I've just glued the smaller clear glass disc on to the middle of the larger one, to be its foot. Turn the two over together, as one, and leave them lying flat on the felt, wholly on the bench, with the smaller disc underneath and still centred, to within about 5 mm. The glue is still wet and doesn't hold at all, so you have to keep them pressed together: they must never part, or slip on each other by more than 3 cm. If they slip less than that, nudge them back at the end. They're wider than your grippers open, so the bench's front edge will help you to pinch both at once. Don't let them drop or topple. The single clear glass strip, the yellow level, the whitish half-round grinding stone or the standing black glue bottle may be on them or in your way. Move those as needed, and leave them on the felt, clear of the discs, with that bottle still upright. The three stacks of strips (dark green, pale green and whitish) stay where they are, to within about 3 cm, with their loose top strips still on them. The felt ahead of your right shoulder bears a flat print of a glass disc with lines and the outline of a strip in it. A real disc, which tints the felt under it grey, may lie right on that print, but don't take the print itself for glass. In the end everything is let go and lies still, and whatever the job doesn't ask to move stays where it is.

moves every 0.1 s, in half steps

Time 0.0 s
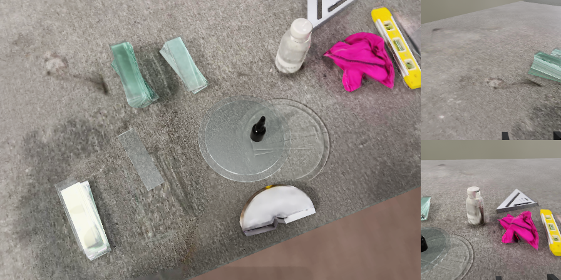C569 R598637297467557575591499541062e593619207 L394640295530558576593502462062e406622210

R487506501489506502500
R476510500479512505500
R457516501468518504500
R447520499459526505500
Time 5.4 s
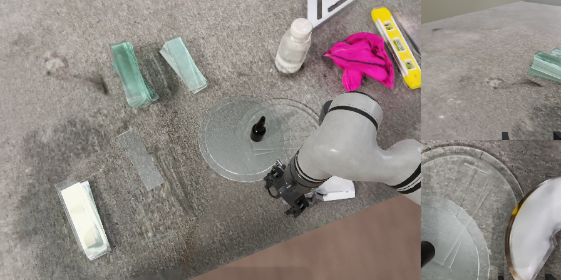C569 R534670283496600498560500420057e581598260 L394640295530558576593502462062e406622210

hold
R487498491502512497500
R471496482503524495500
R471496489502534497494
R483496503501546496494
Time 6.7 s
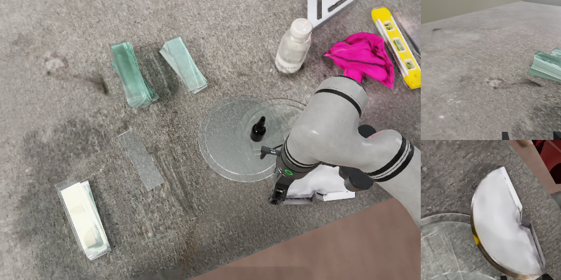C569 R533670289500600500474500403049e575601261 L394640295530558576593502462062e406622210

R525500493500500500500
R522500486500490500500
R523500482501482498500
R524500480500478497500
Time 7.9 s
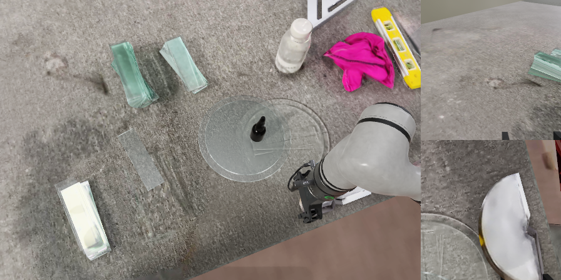C569 R544669281499600500516500401049e588599255 L394640295530558576593502462062e406622210

R533500506501492498500
R531500508
R529500511
R530500514498500499500
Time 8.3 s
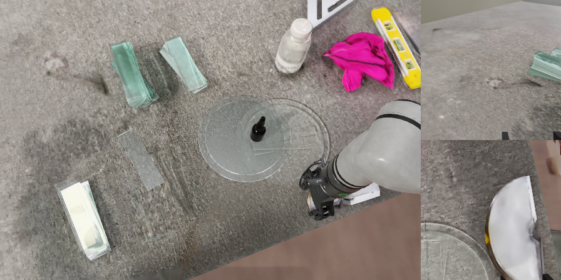C569 R549669282499600500519500402049e591597254 L394640295530558576593502462062e406622210

R520500510
R511500505
R506500502
R506500502
R506500502
R506502502
R504502501
R504500501
R504500501
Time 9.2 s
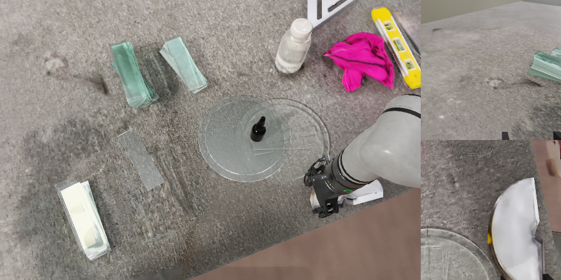C569 R550669283500600500519500402050e592597254 L394640295530558576593502462062e406622210

hold
hold
hold
R503502500500500500513
R503502500500500500513
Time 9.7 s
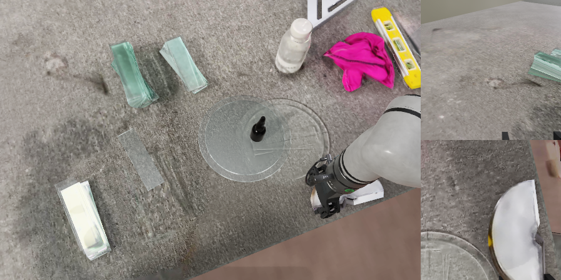C569 R552669284500600500519500402057e592597253 L394640295530558576593502462062e406622210

R497500498500500500508
R493498500
R493498500
R496500499
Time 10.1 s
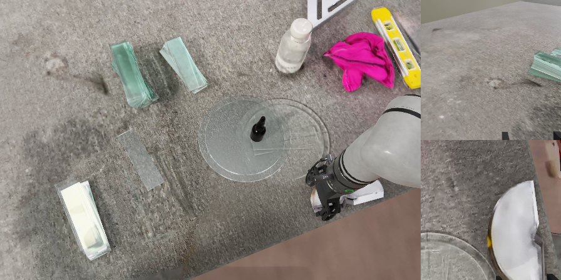C569 R552669283501600500519500402061e592596254 L394640295530558576593502462062e406622210

R496500499
R494478498
R492456497
R504456498500482500500
R512468494500462500500
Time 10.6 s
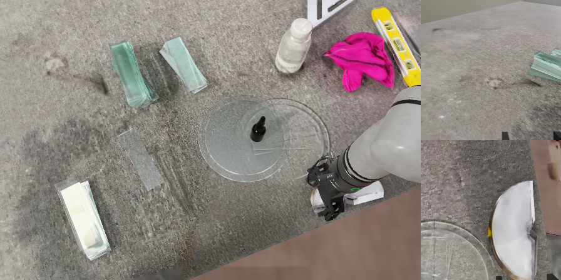C569 R550663282500600499525500403061e592594255 L394640295530558576593502462062e406622210

R523482492501448498500
R529492491501440498500
R533498489500438500500
R531500488500436500500
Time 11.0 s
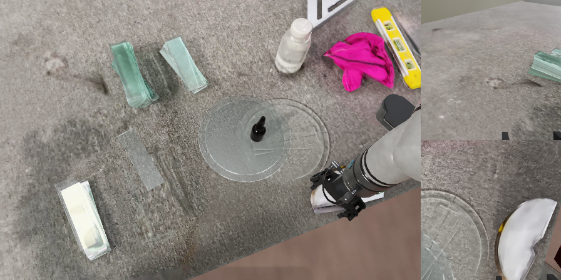C569 R555660280500600500570500428061e598589252 L394640295530558576593502462062e406622210

R532500486501436498500
R532500486500436500500
R534500487500436500500
R534500487501436498500
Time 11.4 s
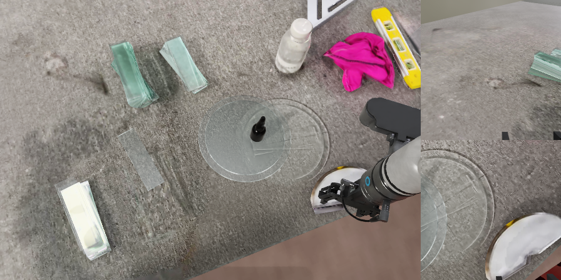C569 R561660277499600500596501472061e603586247 L394640295530558576593502462062e406622210

R531500488501438498500
R531500488498440499500
R525500489498452499500e514498480
R520500492500464500500e510502483
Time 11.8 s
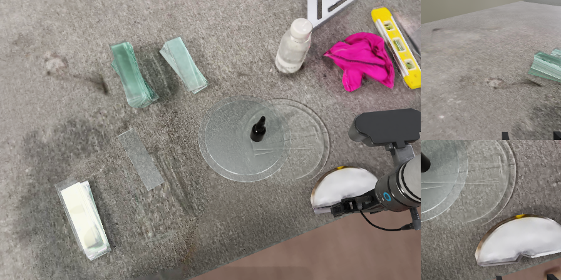C569 R566660275500600500599500514061e607584243 L394640295530558576593502462062e406622210

R515500493500474500500
R512500497501482498500
R506500499501492498500
hold
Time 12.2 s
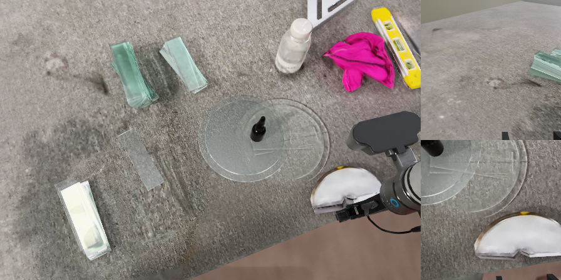C569 R568660274500600500597500525061e608585241 L394640295530558576593502462062e406622210

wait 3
R504522501
R507546500
R503550500
R502544501
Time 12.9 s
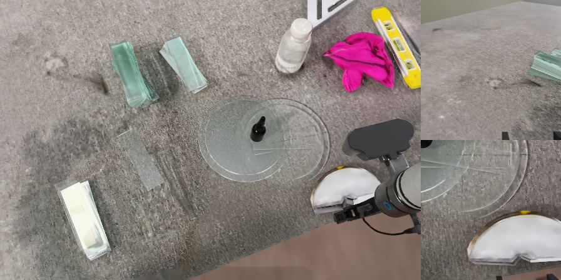C569 R569668275501600500597499525061e607588240 L394640295530558576593502462062e406622210

R497526510499504502500
R494510515499506502500
R489500522502508501500
R489498522502510501500
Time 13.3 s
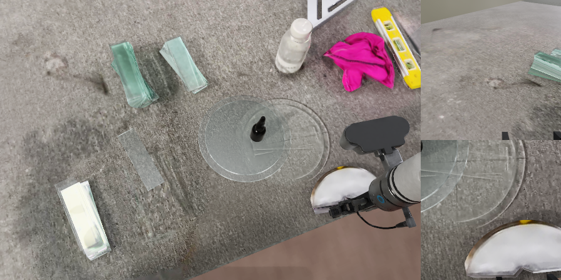C569 R569670277500600499598500520061e606590242 L394640295530558576593502462062e406622210

R490498527500518500500
R488498538502526501500
R487498542503528502500
R490498542502530501500
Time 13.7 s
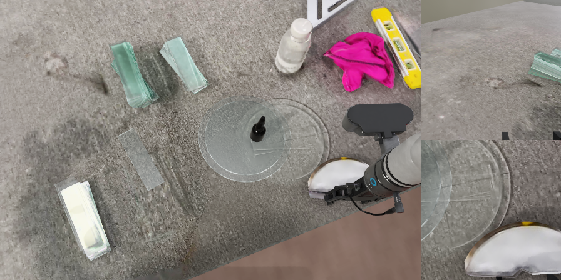C569 R567670283500600499600500501062e603591246 L394640295530558576593502462062e406622210

R493498541502530501500
R494498543503530500500
R498498540503530500500
R500496542503530500500
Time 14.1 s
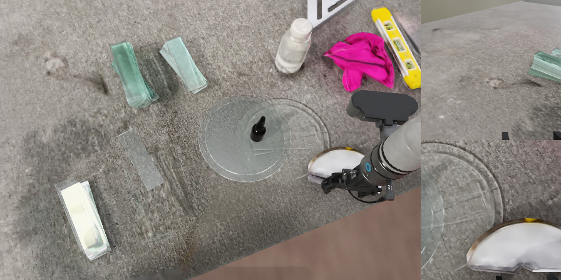C569 R566670288500600498599500483062e600591249 L394640295530558576593502462062e406622210

R500500500500500500500
R500500500500500500500
R508506496496518499500
R503500510500508500500
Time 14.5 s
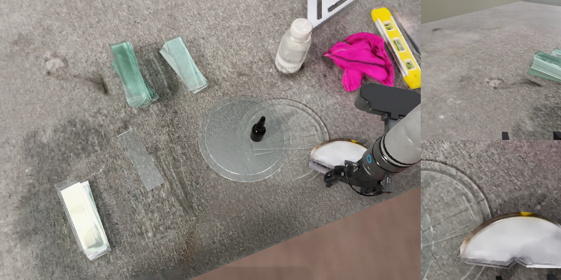C569 R568670289500600498597499477062e599591250 L394640295530558576593502462062e406622210

R494498501
hold
hold
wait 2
R503502510502508501500
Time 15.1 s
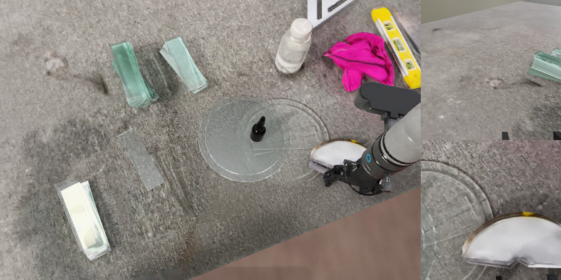C569 R567670289500600498597500476062e599591250 L394640295530558576593502462062e406622210

R507504517504516501500
R509502519503514500500
R510500514500508500500
R508496516
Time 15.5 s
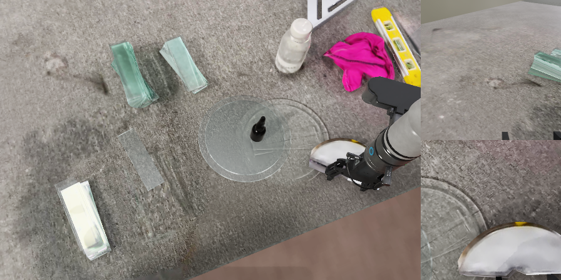C569 R569670292499600498595500468062e599591251 L394640295530558576593502462062e406622210

R510496520
R513494524
R515494528503504500500
R515494530503506500500
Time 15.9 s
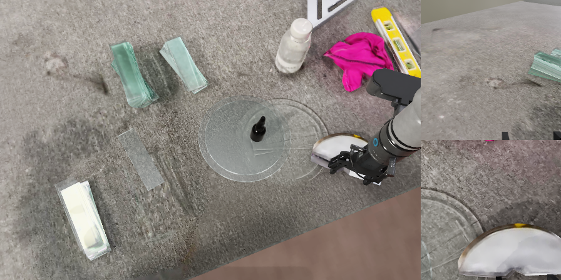C569 R570669295499600498594501467062e598590252 L394640295530558576593502462062e406622210

R517494532
R517494532504504498500
R515492530504504498500
R515492530503504500500
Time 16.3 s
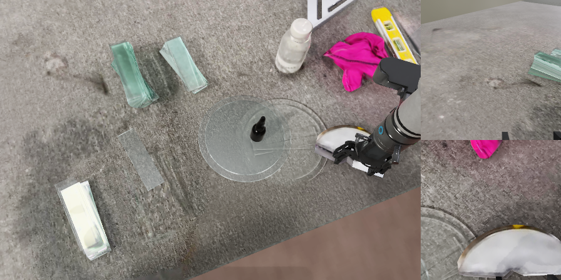C569 R573669300499600498594500465062e596588254 L394640295530558576593502462062e406622210

R515492530
R516494529503504500500
R515494530503506500500
R515494530501506498500
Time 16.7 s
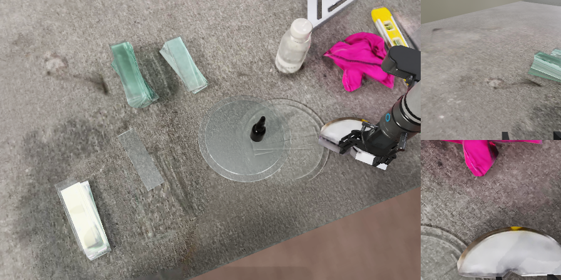C569 R576667305498600498592501462062e594586257 L394640295530558576593502462062e406622210

R513494529
R507496517
R501498508
R501500506
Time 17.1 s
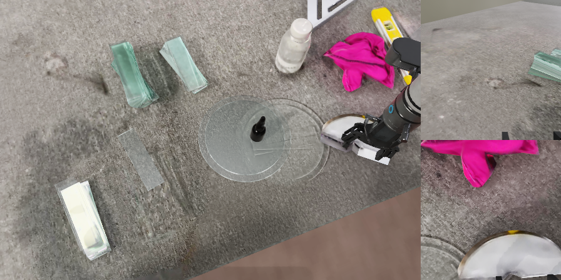C569 R577667308499600499592500461062e593585259 L394640295530558576593502462062e406622210

R501500506
hold
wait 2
R496484492
R492466480
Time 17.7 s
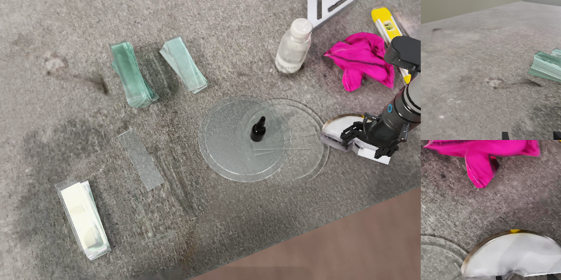C569 R576664308499600500592501462062e594585258 L394640295530558576593502462062e406622210

R475444477509490501500
R460432484517480500500
R438438490524466500500
R427450492530456499500
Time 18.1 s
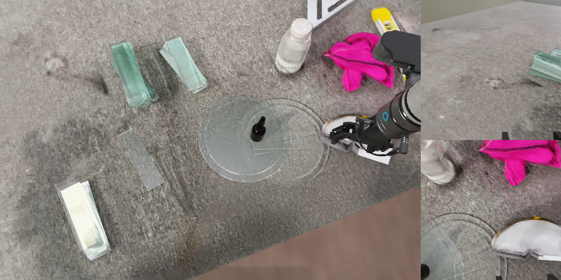C569 R564652306497599515598506482062e599583254 L394640295530558576593502462062e406622210

R419462493533454502500
R421470497533454502500
R421478497532454500500e502530487
R416484497533454502500e497538488
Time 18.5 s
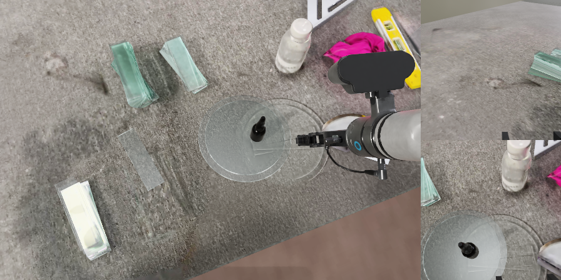C569 R546645306486592537598507519062e600586251 L394640295530558576593502462062e406622210

R417496495530458502495
R425504495528460503495
R441506497522468501500
R458506497516478502500
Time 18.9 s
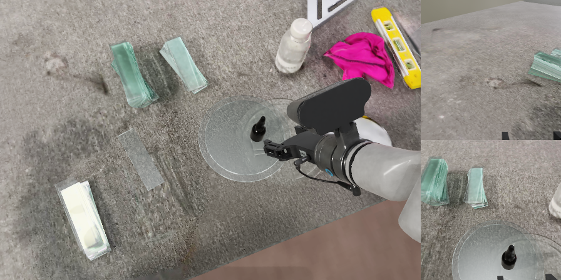C569 R531645306473583549589502546058e600592248 L394640295530558576593502462062e406622210

R480504498509490501500
R498504496
R505504496
R505504496
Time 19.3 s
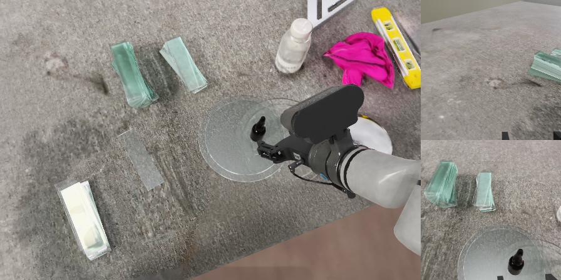C569 R529645305471581551588501548058e600594247 L394640295530558576593502462062e406622210

R505504496
R504504498
R504502498
hold
hold
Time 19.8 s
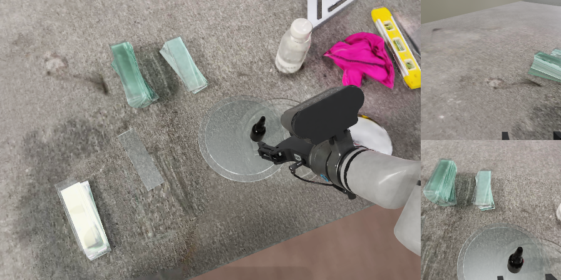C569 R529646305472582550588501548058e600595247 L394640295530558576593502462062e406622210

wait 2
R497520510498500499500
R494542523
R484552526
R481550526
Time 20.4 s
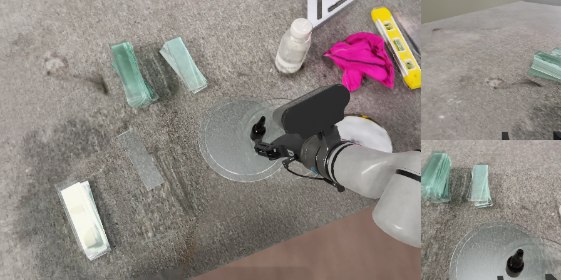C569 R528654310473582550588500548058e597598247 L394640295530558576593502462062e406622210

R479548526
R479548529
R479546526
R477540525
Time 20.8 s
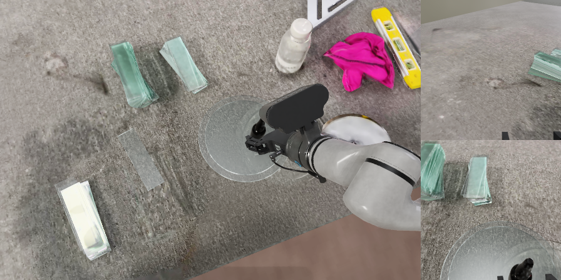C569 R525664315473583549588501547058e593603247 L394640295530558576593502462062e406622210

R482522514501498498460
R490504503501498498460e488512499
R494498501502498501470e495508497
R497500500500500500488
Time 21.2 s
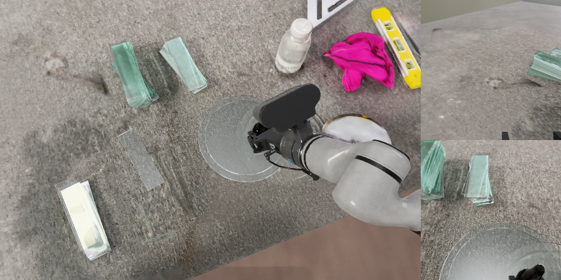C569 R524666317473582550588500548027e591605248 L394640295530558576593502462062e406622210

R497498500500500500488
R497498500500498500488
hold
hold
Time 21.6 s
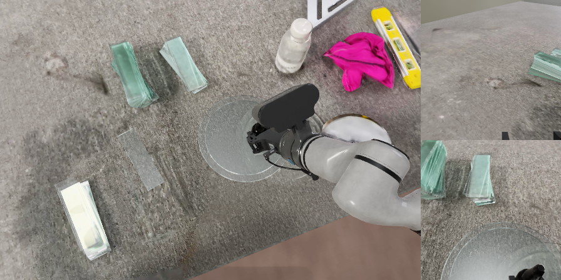C569 R524666316472582549587500549027e591605248 L394640295530558576593502462062e406622210

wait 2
R502478501
R502456501
R527458524502502501490
R556476545500504500490
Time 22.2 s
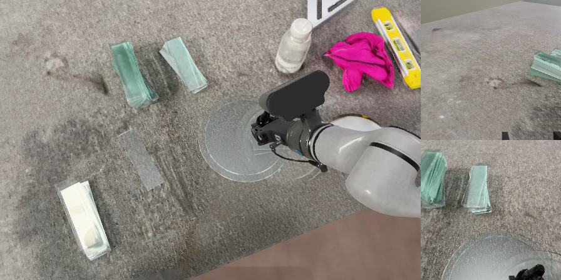C569 R525659318472582549587501549027e592601250 L394640295530558576593502462062e406622210

R581490563501508498490
R584496568500508500490
R587500567499508502490
R583498567500506500490e505490503
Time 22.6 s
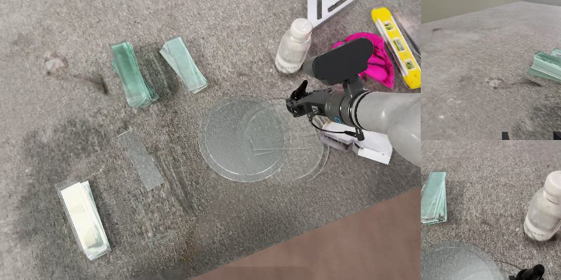C569 R546659334476583551590499544027e597596249 L394640295530558576593502462062e406622210

R557512548502504501490e493504503
R531530529
R510540510
R502540501
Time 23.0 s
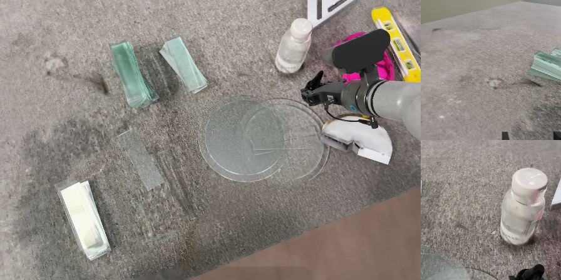C569 R553663340476582552591500542027e596597249 L394640295530558576593502462062e406622210

R495532497
R498522496
R497510498
R498506499
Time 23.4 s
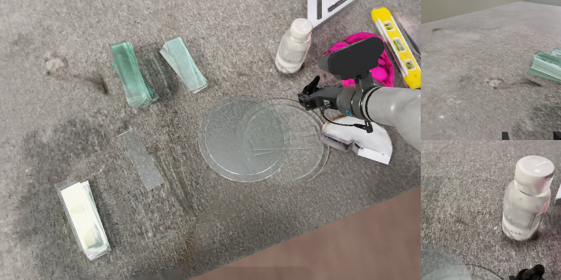C569 R552667340476582552591500543027e595599249 L394640295530558576593502462062e406622210

hold
hold
R497502498
R497502498
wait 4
R500500500498502499530
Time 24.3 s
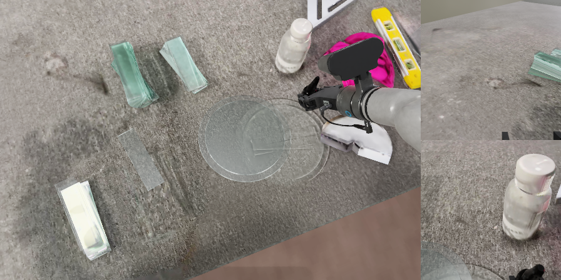C569 R552668339476582552591500542031e595600249 L394640295530558576593502462062e406622210

R500500500498502499530
R497498500500500500521
R500500500500500500505
hold
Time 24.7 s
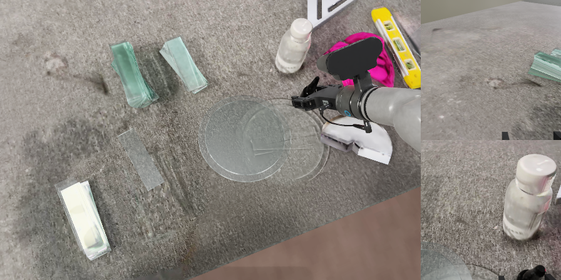C569 R552667339476582552591500542055e595599249 L394640295530558576593502462062e406622210

hold
hold
R508480486
R514458473
R524436466
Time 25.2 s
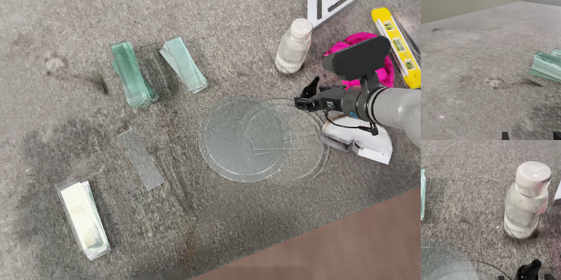C569 R552661336475582551591501542055e598597247 L394640295530558576593502462062e406622210

R528426461
R522408462
R516394464497502498500
R466450461489504492500
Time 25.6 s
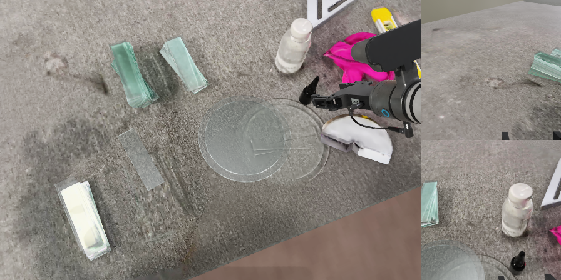C569 R554644328477584550592501540055e603588246 L394640295530558576593502462062e406622210

R418510453481504489500e448500566
R388540447477500488500e420518578
R387540451477502491500
R393536453477502491506
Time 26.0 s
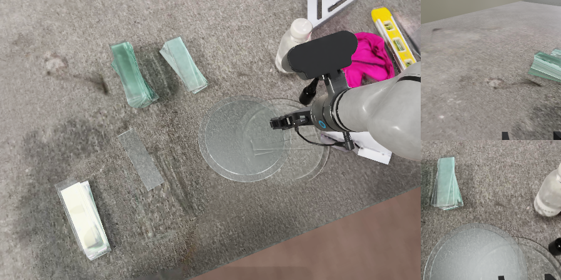C569 R535652317486593535594501535057e589589260 L394640295530558576593502462062e406622210

R401534456480504490506
R420526465486502492505
R437520472487498493500
R469510488492500497500
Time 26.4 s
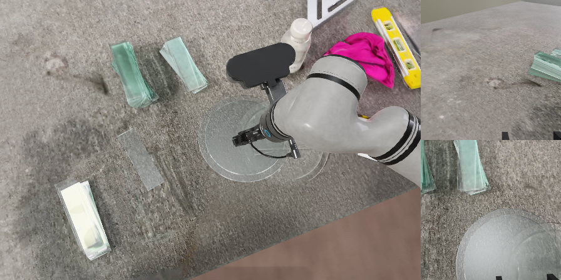C569 R520657310491596525594500533061e574590268 L394640295530558576593502462062e406622210

R488502496
hold
hold
hold
R491504526506500502500
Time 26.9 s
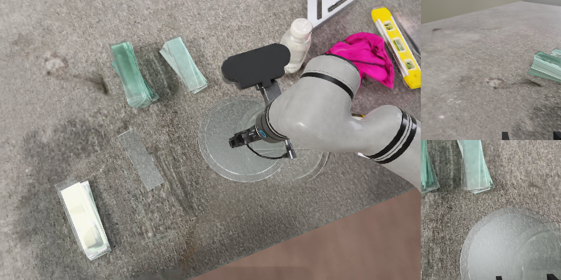C569 R519657311491596525594500533062e572590268 L394640295530558576593502462062e406622210

R483508552510500503500
R470516579512500504500
R462520598515500506500
R459520601518498506500
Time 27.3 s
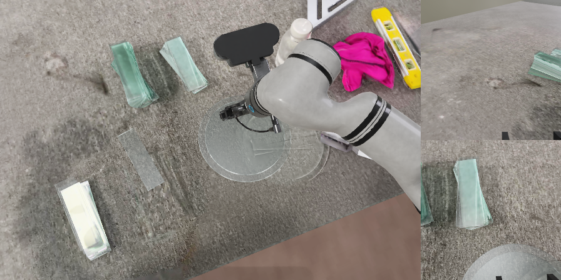C569 R514661329488593534595500532062e566590269 L394640295530558576593502462062e406622210

R459522596518498506500
R468530566512500504500
R479540536506498502500
R488538513
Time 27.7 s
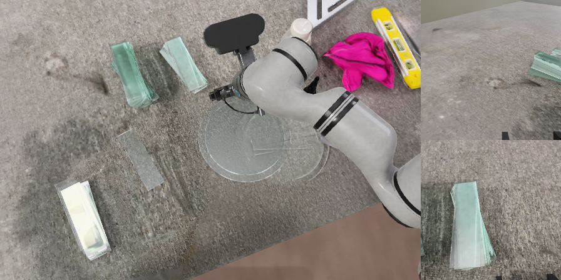C569 R510668341486590541594500533062e559592270 L394640295530558576593502462062e406622210

R493530503
R496518499
R501512498
R500508500
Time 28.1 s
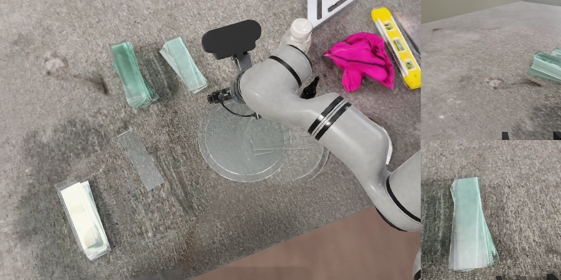C569 R509671341485590541594500533062e558594269 L394640295530558576593502462062e406622210

R500508500
R500506500
R502506497
R502506497
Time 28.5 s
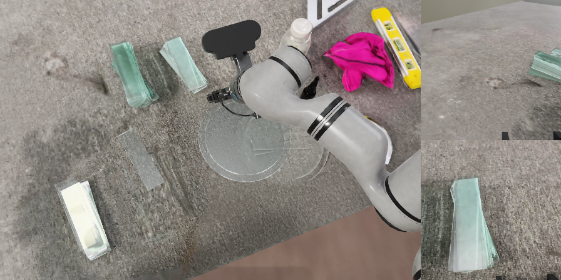C569 R509671342485590542594500533062e557594269 L394640295530558576593502462062e406622210

R502506497
R503506495
R503506495
R503504495
R503504495
R503506495
R503504495
R502504497
R502504497
R502504497
R502500497
R502496497
R505498486
R507498480
R511498481
